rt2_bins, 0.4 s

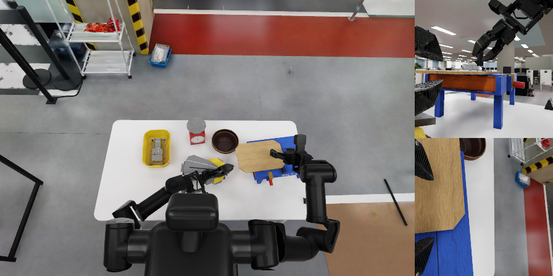R 525 -443 180, 68 21 -71, 16 -98 -14, 82. L 434 -190 143, 41 -91 1, 0 -1 -100, 30. Camera -88 -32 1374, 49 -2 -87, 0 -100 2

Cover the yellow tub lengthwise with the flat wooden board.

0 128 128 128 128 128 128 33 137 106 124 128 128 128 176
